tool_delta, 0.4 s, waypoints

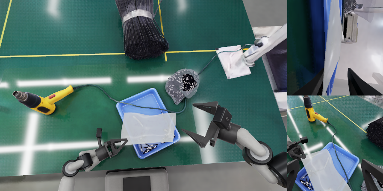R 167 510 99, -81 40 43, 47 0 88, 89. L -61 799 41, 87 15 47, 13 -99 8, 33. Camera 852, 3 95 32, 100 -3 0

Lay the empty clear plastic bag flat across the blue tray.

R499500500500500500501 L502501502500500502517
